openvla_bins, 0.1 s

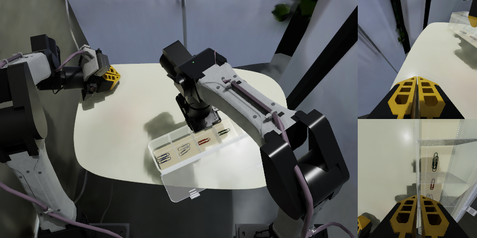R 45 5 834, 3 36 93, 41 84 -34, 2. L -166 -110 921, 88 -7 47, 25 91 -33, 0. Camera 853, -1 -33 -94

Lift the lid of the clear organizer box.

128 128 128 128 120 105 0 128 128 128 128 128 128 0
